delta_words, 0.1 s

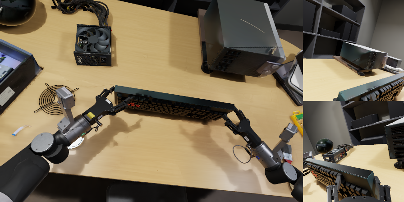R 403 587 274, -62 -5 79, 75 28 60, 70. L -7 587 313, 69 1 72, 70 -27 -66, 70. Camera 726, 16 88 45, 98 -18 0

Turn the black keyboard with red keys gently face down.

R left 11 up 2 near 24 ccw 1 L right 12 near 26 cw 2
